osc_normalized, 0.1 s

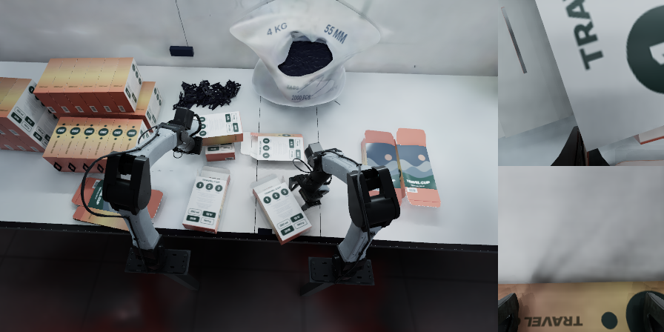R 240 -168 28, -22 38 -90, -88 -48 1, 84. L 416 236 76, 38 -7 -92, -12 -99 2, 1. Camera -171 -16 987, 49 3 -87, 5 -100 -1

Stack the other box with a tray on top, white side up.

[0.000, 0.000, 0.000, 0.000, 0.000, 0.000, -0.71, -0.002, -0.001, 0.003, -0.004, -0.003, 0.000, 1.00]
